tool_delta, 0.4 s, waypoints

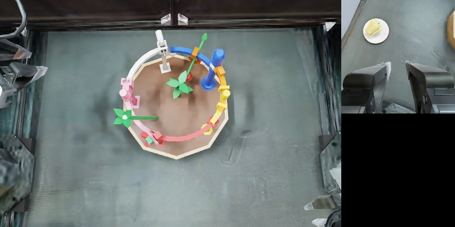R 252 505 -75, -46 87 -20, -39 1 92, 21. L -247 428 188, 47 78 41, -68 2 74, 37. Camera 718, -1 98 22, 100 1 0

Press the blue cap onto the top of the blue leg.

R500500500500500500501 L504501507499503500501
